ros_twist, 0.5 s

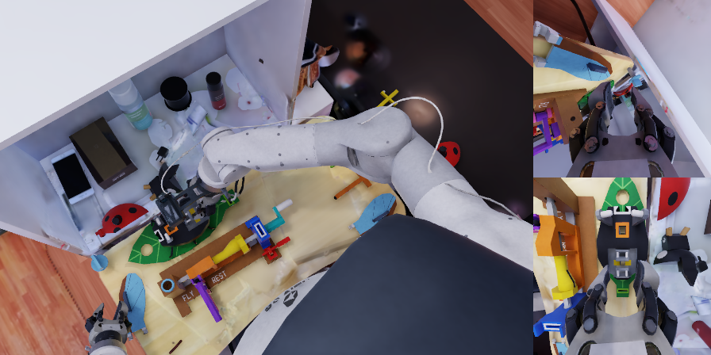R 439 47 93, 2 50 -87, 100 -3 0, 42. L 354 339 61, 67 -10 -74, 59 68 44, 30. Camera 131 39 1150, 25 -17 -95, -57 -82 0

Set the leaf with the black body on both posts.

right_twist: {linear: {x: 0.000, y: 0.001, z: -0.002}, angular: {x: 0.00, y: 0.00, z: 0.00}}
right_gripper: {position: 0.042}
left_twist: {linear: {x: 0.077, y: 0.005, z: 0.012}, angular: {x: -0.23, y: 0.33, z: 0.56}}
left_gripper: {position: 0.031}
